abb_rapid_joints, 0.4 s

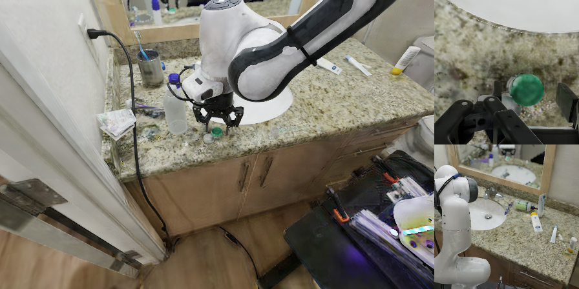R joints 10 27 25 -115 -17 138 -96, 505 335 25, 0 0 -100, -65 -76 0, 58. Camera 144 570 509, 51 -34 -79, -52 -86 3
MoveAbsJ [9.9,27.3,24.6,-114.6,-16.7,138.3,-96.2], vmax, fine, tool0;
g_MoveTo 58.1;

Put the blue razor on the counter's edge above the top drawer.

MoveAbsJ [9.8,27.2,24.7,-114.3,-16.5,137.9,-96.4], vmax, fine, tool0;
g_MoveTo 63.5;
